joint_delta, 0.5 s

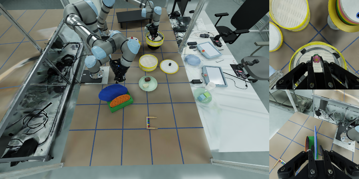R joints 43 -96 100 -86 -117 108, 285 -666 326, -46 -21 -86, -44 90 2, 30. L joints -105 -124 -72 -74 90 -240, 661 66 163, 0 1 -100, -71 70 1, 30. Camera 424 -1125 998, 0 49 -87, 100 -1 -1

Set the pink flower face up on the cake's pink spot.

R500500500500500500499 L500510516476500500471
